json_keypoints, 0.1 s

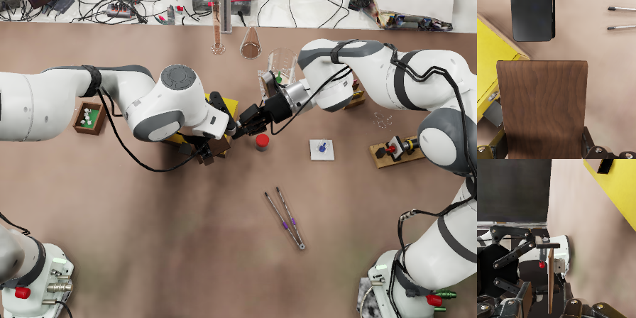R 342 -30 251, -42 87 -27, 12 -24 -96, 35. L 297 59 217, 3 -8 -100, -90 -44 1, 70. Camera -198 -30 1184, 44 -1 -90, 2 -100 2
{"right": {"points": [392.7, -134.0, 282.8, 339.2, -23.2, 277.6, 345.6, -36.4, 224.2]}, "left": {"points": [293.2, 68.8, 336.2, 256.5, 39.5, 217.0, 337.4, 78.8, 216.4]}}

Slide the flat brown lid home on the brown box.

{"right": {"points": [384.3, -117.1, 276.8, 330.5, -6.5, 271.4, 336.9, -19.7, 218.3]}, "left": {"points": [292.7, 69.7, 337.7, 274.5, 49.2, 218.2, 318.8, 70.7, 218.0]}}
